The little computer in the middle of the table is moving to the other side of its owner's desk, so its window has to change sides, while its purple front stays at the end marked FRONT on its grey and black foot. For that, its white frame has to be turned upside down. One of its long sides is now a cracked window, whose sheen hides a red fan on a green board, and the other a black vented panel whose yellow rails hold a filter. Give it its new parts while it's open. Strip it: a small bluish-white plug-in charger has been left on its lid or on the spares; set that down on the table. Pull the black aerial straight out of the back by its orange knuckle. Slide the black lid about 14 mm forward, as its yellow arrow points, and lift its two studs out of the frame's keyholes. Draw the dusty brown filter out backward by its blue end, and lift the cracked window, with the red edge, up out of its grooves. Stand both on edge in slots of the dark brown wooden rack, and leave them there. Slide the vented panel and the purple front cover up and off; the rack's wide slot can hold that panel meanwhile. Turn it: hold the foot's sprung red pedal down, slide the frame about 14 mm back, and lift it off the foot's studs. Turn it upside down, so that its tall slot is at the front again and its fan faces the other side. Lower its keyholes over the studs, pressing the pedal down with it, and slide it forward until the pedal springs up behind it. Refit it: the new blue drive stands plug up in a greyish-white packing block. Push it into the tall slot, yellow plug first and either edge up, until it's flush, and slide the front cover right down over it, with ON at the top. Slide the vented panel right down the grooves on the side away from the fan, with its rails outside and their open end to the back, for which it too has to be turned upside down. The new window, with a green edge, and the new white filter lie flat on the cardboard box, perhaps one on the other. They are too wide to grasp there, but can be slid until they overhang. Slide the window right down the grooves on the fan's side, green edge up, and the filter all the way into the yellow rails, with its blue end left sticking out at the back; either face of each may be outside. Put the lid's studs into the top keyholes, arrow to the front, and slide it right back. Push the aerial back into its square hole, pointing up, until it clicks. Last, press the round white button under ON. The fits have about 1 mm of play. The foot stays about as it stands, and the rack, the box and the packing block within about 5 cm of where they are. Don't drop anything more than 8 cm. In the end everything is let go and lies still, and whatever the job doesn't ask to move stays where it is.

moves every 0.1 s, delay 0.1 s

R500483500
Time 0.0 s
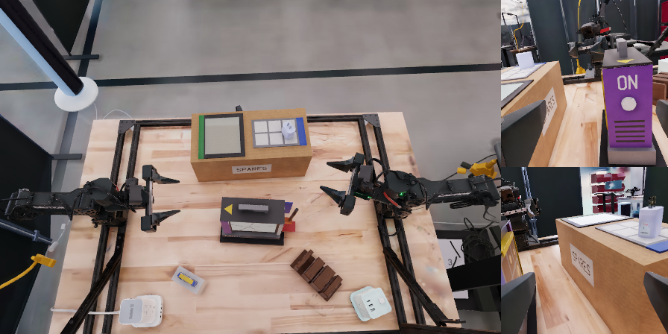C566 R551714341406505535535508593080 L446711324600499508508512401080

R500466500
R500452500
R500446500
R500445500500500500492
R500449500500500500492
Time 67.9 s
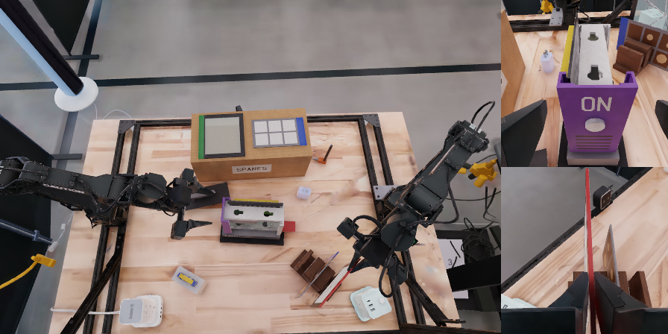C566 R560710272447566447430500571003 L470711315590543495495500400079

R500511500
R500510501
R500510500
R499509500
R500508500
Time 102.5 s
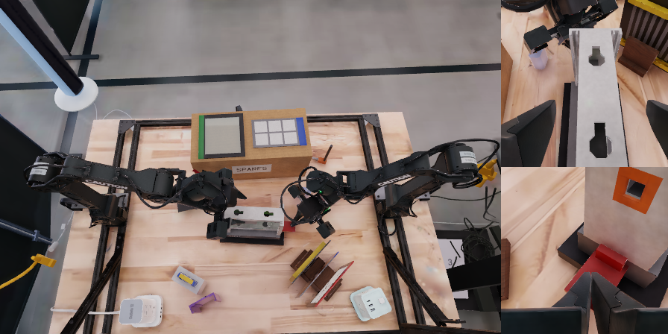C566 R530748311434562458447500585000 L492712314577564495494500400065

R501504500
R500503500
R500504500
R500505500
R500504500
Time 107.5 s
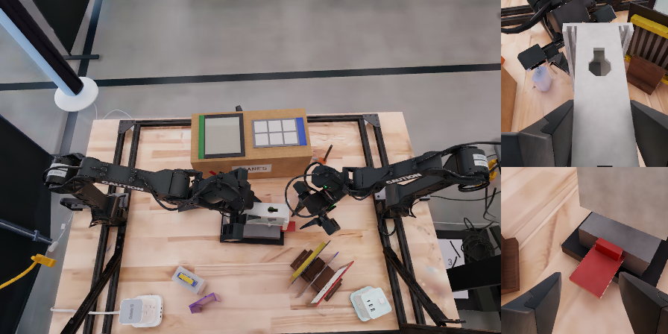C566 R533744313433562458449504586048 L503708313578562499492509401038

R504486503493504500511 L494497500517505492490
R504485503491504501500 L493497499517505492490
R503484503491505501500 L493497500518505492490
R502485502490506501500 L493497500518505492490
R501485503489507501500 L493497499518505492490
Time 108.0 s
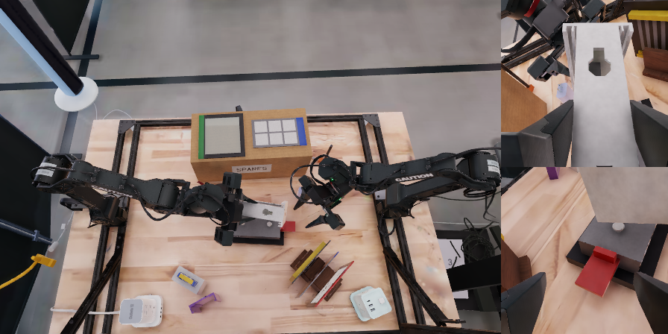C566 R536737314430556456458518589064 L499707312586550509484543411038

R500484503487507501500 L493497499517505493490
R499484504487507501500 L493497500518505493490
R499484503486507501500 L493496500518506492490
R499484503486508501500 L493497499518506492490
R498484504486508501500 L493497498517505492490
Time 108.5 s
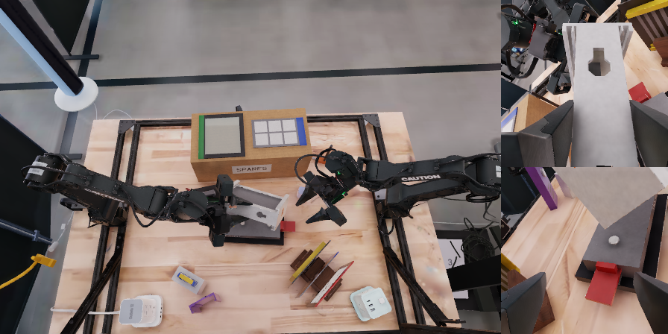C566 R536731316424546454469536588064 L496706312592538512482567428038

R498484504486508501500 L493497499517505492490
R497484504485508501500 L493498499518505492490
R497484504484509501500 L493498499518505493490
R496484504484509502500 L493496499518505492490
R496485504484509502500 L493496499517506492490
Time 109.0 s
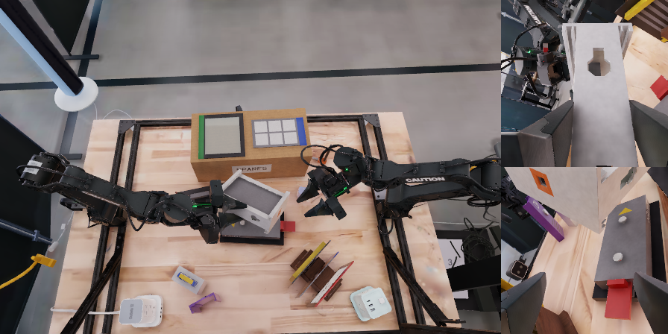C566 R534724318417535456482559579064 L493705311597523512485588454038

R496485504484509502500 L493497498517506492490
R496485505484509501500 L493497498518505492490
R495484505484509502500 L492497499518505492490
R495485505484509502500 L492497499518505493490
R494486504484509502500 L493498498516505493490
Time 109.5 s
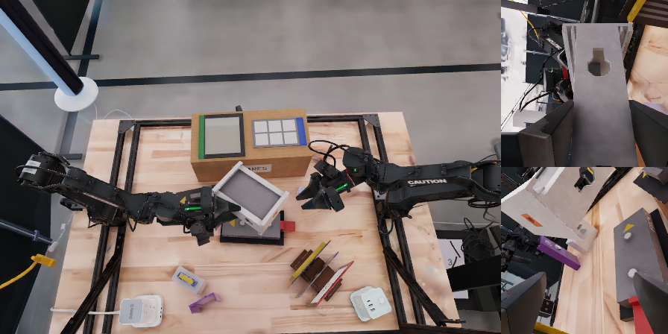C566 R532718320410522462493578562064 L489704311600508506493598484038

R494485505484509502500 L494497498515505493490
R494485505485509502500 L497498500509503496490
R493486505485509502500 L499500500503501499490
R493487505485509502500
R493487505485508502500
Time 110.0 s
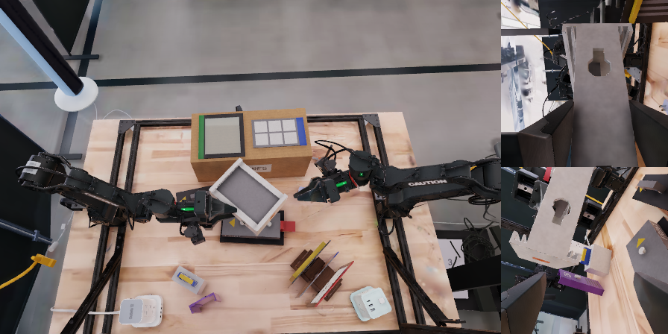C566 R529712322405512473501592540064 L488703310600501500499600501038

R495491503491505502500
R495492503492504502500
R494491503492505502500
R495491503491505502500
R495491503492505502500
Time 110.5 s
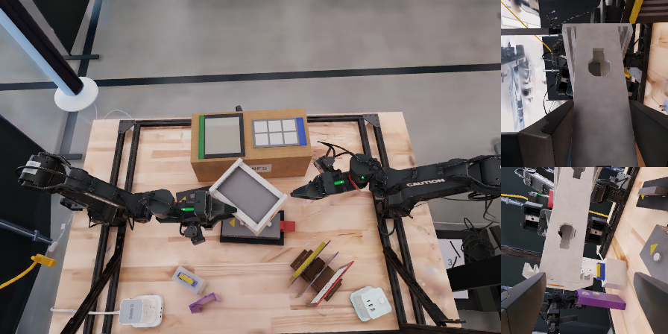C566 R526708324402507481503597523064 L488703310600501500499600500038

R494492502493504502500
R494492502494503502500
R495493503495503501500
R495494502496502501500
R495495501496502501500
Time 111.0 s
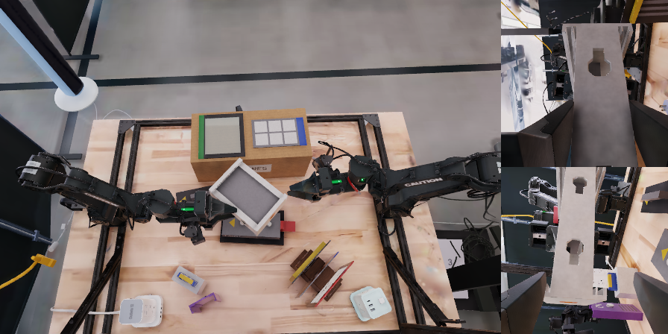C566 R523706325401505487503599512064 L488703310600501500499600500038

R495495501497502502500
R496495501497502502500
R496494501497502501500
R495494501497501501500
R495495501497501501500
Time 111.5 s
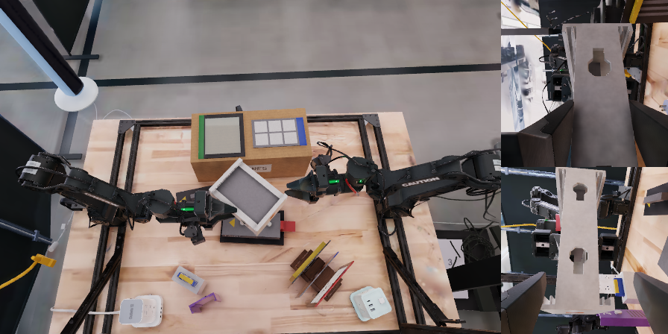C566 R521705325401503490503600507064 L488703310600501500499600500038

R496495501497502501500
R496495500497502501500
R495496502497502501500
R495494501497501502500
R497495500
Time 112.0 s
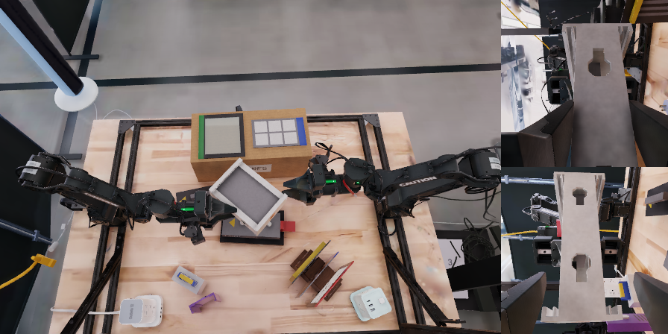C566 R519704326400503493503600502064 L488703310600501500499600500038

R498496500
R499497500
R500497500
R500496500
R500497500
R500498500
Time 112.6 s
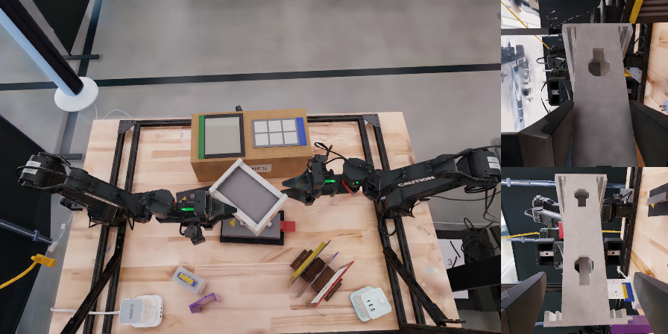C566 R518704326400502493502600500064 L488703310600501500499600500038

hold
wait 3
R496499500
R492499500
R490498500
R491499500501500501500
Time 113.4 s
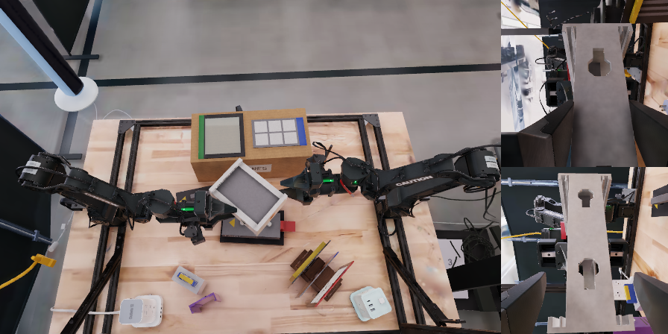C566 R517703326400501493501600501064 L488703310600501500499600500038

R492499500
R493499500
R495500500
R496500500
R495500499
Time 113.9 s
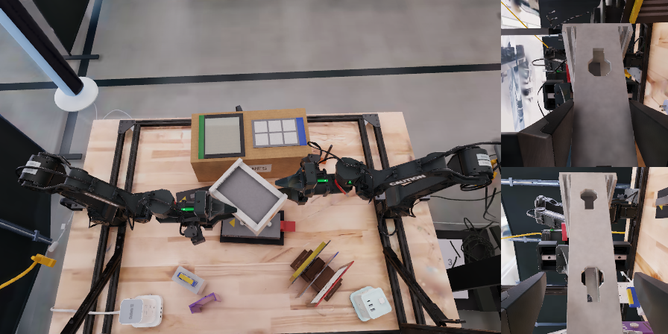C566 R513703326400501493501600501064 L488703310600501500499600500038

R495500500
R495499500
R495500500
R496500499
R496500500
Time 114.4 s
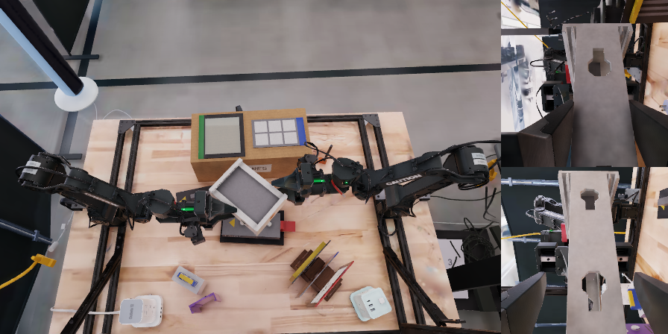C566 R511702326400501493501600501064 L488703310600501500499600500038

R496499500
R495500500
R495500499
R495500500
R496500500
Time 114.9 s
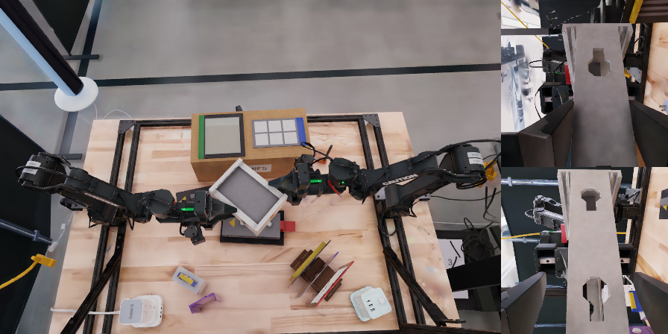C566 R509702326400501493501600501064 L488703310600501500499600500038

R498501500
hold
R500500500500500501460
R500500500500500501460
R500501500500500500460
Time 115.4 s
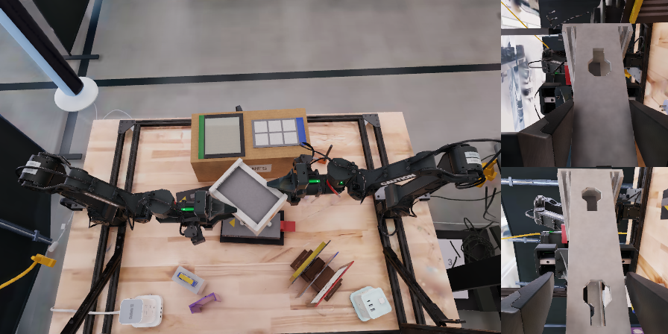C566 R508703326400500493500600501045 L488703310600501500499600500038

R500500500500500500463
R499499500500500500462
R500500500500500500462
hold
hold
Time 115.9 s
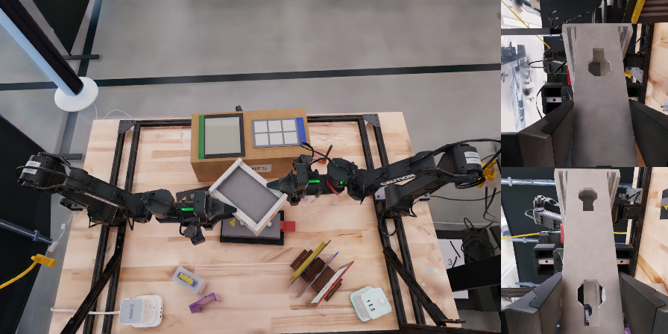C566 R508703326400500493500600501038 L487703310600500500500600500038

hold
hold
L500500500500500500528
L500500500500500500528
L500500500500500500525
L500500500500500500506
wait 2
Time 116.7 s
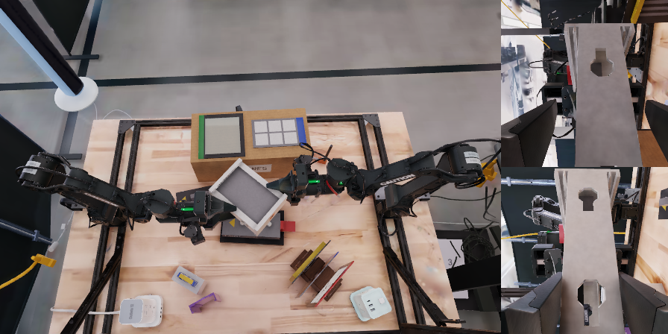C566 R508703326400501493501600501038 L487703310600500500500600500064

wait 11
L494500500
L488501500
L485502500
L485501501
L485501501499500501500
L485501500
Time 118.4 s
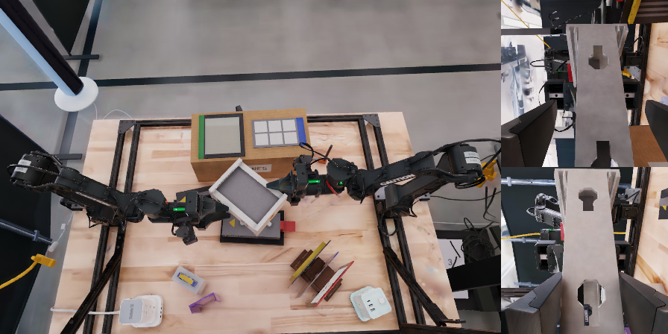C566 R508703326400501493501600501038 L482703310600500500500600500064

L485502501
L490501500
L490502501498499501480
L488502502496499501480
L485504503495499502488
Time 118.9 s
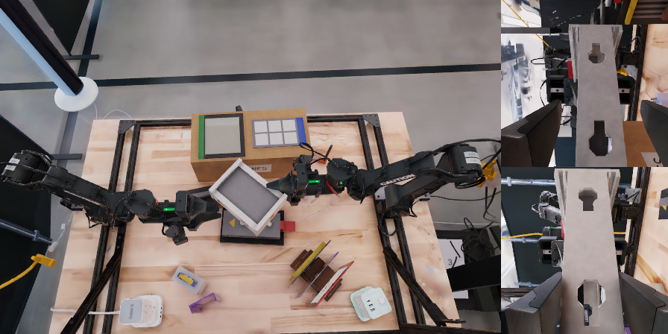C566 R508703326400501493501600501038 L475703310600501501499600498052

L488504502496499502500
L489504502494498502500
L488505502492498503500
L488506502490498504500
L489507503489498504500
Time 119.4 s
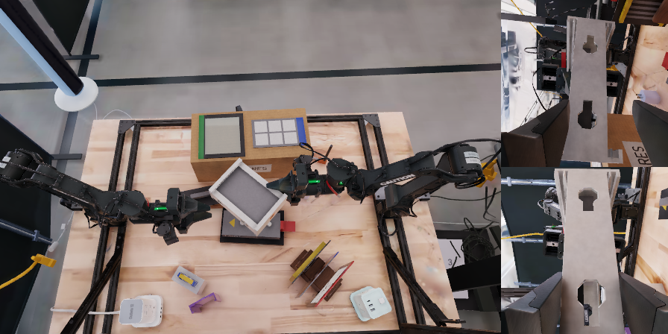C566 R508703326400501493501600501038 L469705311600506504495599485045

R500501498505498498490 L489508503487497505500
R500502496510497496490 L489509503486497505500
R499502495514495494490 L489509503486497505500
R499502494516494493490 L490509503485497505500
R500503494518494492490 L490509502484497506500
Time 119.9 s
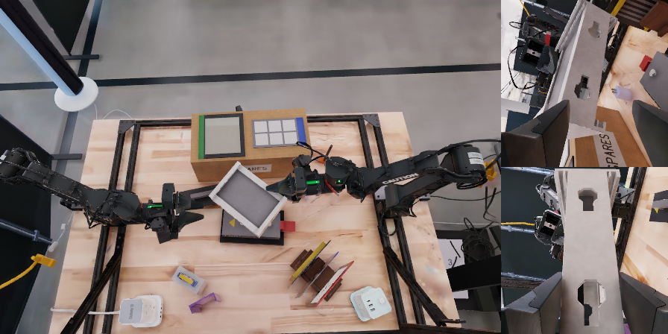C566 R508704324401508489506599515038 L464709312599513507490593464045

R500503494518494492490 L490509503484496506500
R500503493518494492490 L490510503483496506500
R500503493518494492490 L491510502483496506500
R500503494518494492490 L492510502482496506500
R500502494517494493490 L492510502482496506500
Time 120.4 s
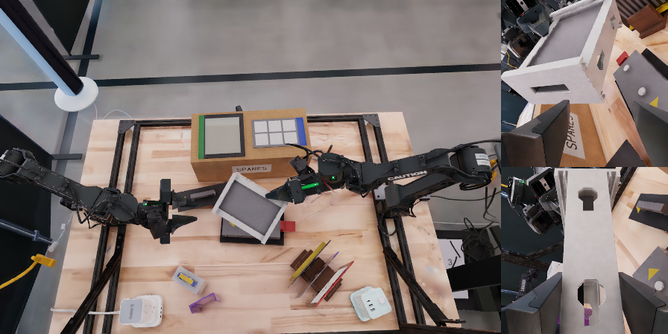C566 R508706321405526483516587547038 L459713313596525509486577438045

R500503494517494493490 L492510502482496506500
R500502494518494492490 L492510502482496506500
R500503494518495492490 L493510502482496506500
R500504494518495492490 L494510502482496506500
R500503495518494492490 L495510501482496506500
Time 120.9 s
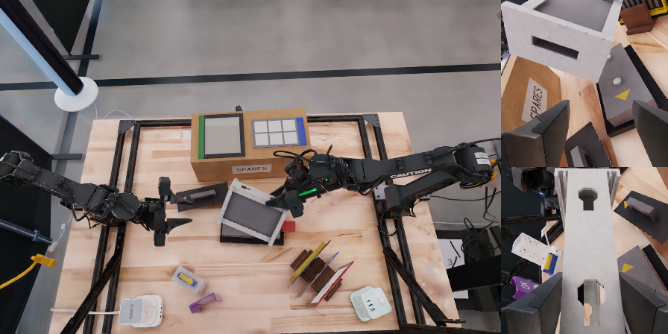C566 R509708318411543484519566573038 L455718315593537507486553416045

R500502495518494492490 L496510501482496506500
R500503495518494492490 L497510501481496506500
R500504494518494492490 L497509501481496506500
R500504494518494492490 L500509500482497506500
R500503495517495492490 L503509501482496505500
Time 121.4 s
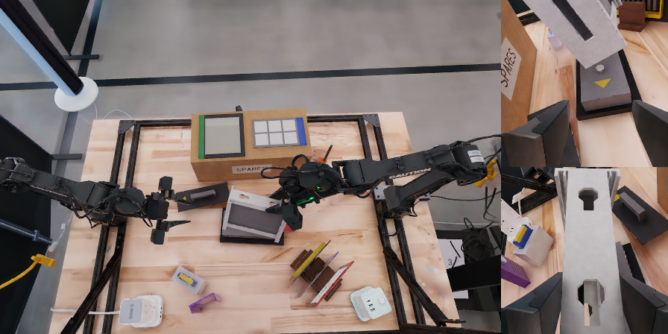C566 R509710315419558490516538591038 L453723315589546501490522403045

R500502496515495493490 L506506500486497504500
R500502496513496494490 L507505500490498503500
R499501497511497495490 L507504499492499502500
R500501498507498497490 L505502499495499501500
R500502498508497496490
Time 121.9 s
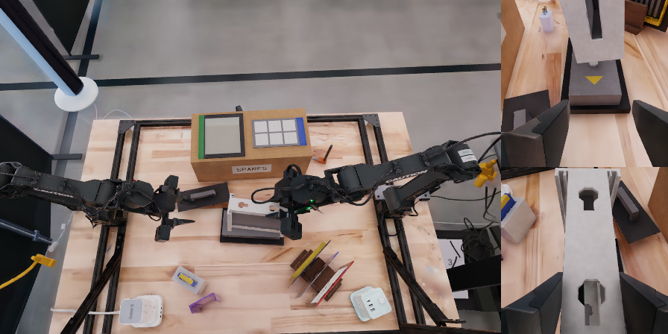C566 R509711313427568499511513599038 L456726315586551495495499400045

R500503497512496495490
R500504497509497497490
R500505499504499499490
R500505500
R500504500501500499490
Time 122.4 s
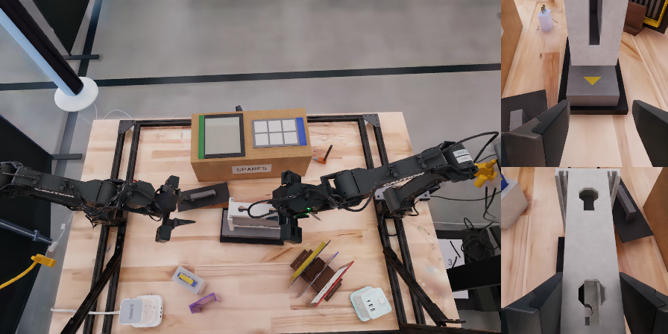C566 R509713312429571504507501600038 L456726315586551495495500400045

R501505500
R500504500
R500505500
R500505500
R500505500
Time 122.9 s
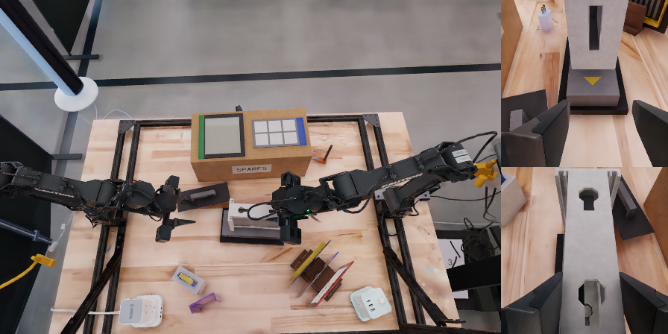C566 R509715312430571505507500600038 L456726315586551495495500400045

R500505500
R500505500500500501490
R500504500
R500503500
hold
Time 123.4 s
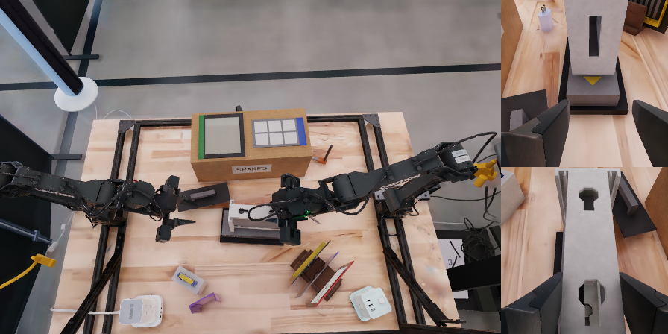C566 R509718312429571505507500600038 L456726315586551495495500400045

hold
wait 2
R500501501501499500490
R500503501
R500502500
R501504500
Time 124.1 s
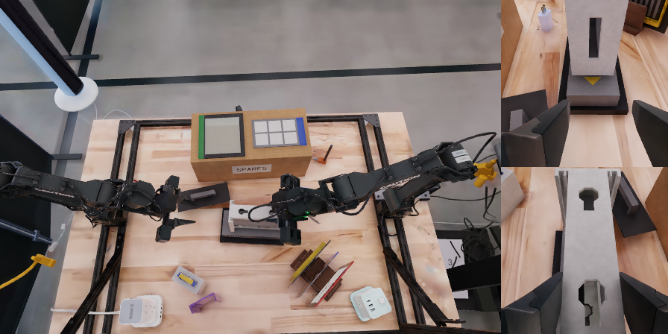C566 R509718312429570505506499600038 L456726315586551495495500400045

R500505500
R500505500
R500503500
R500504500
R500504500
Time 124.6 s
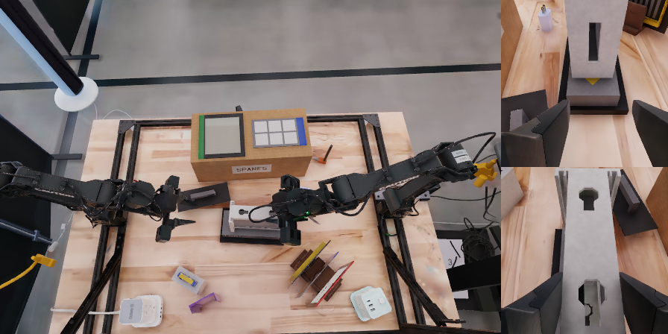C566 R509720312429570505506499600038 L456726315586551495495500400045

R500506500
R500506500
R500504500
R501502500
hold
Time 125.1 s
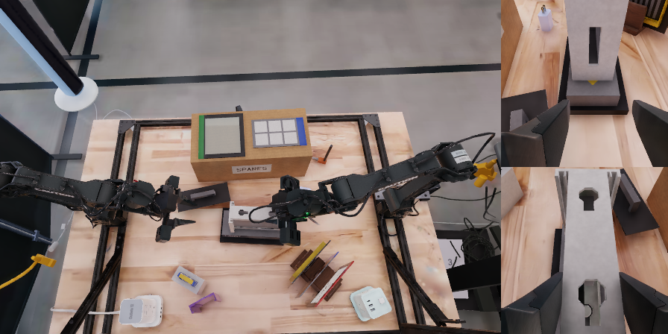C566 R509721312429570505506499600038 L456726315586551495495500400045

hold
R500494500
R500486500
R500488500
R500495501
R500498501
hold
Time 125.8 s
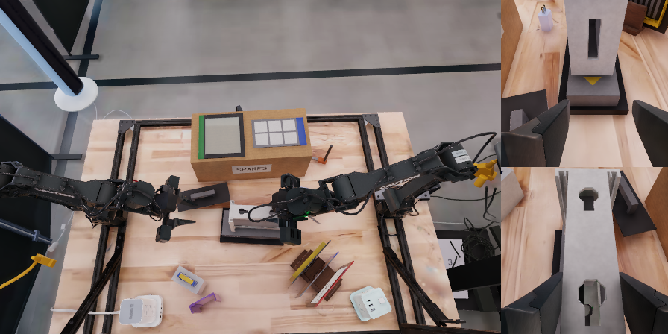C566 R509718312429571505506499600038 L456726315586551495495500400045

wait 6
R499501500499500501490
R499503499
R499505500
R500505500
R500506500
R500505500
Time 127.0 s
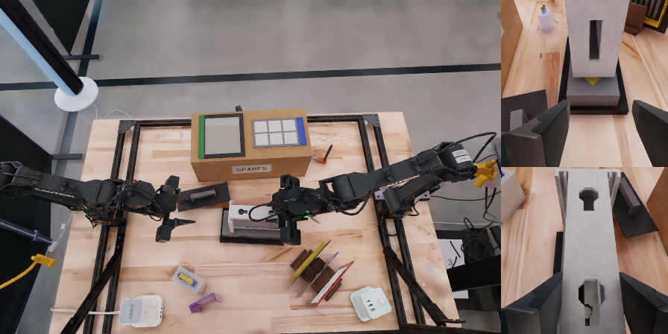C566 R509719312428570504506500600038 L456726315586551495495500400045

R500505500
R501506500
R500507500
R501507500
R501506501
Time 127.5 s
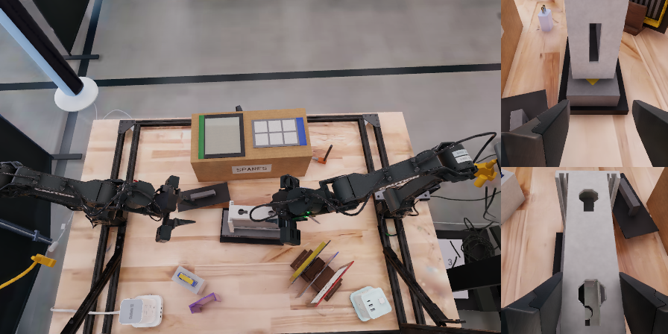C566 R509719312427569504506500600038 L456726315586551495495500400045

R501506501
R501505500
R501506500
R500502500
hold
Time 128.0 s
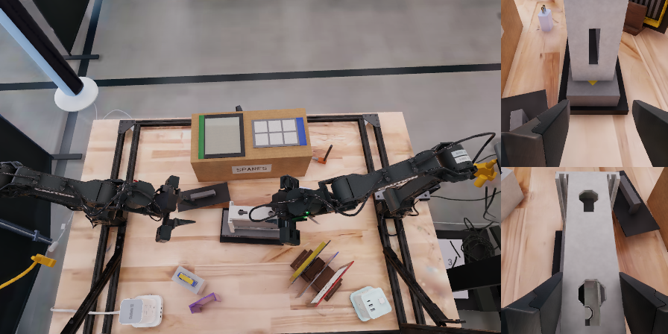C566 R509721313428569504506500600038 L456726315586551495495500400045

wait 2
R499501500
R497501500
R496501501
R495500501
R495501500
R500500500
R500500500
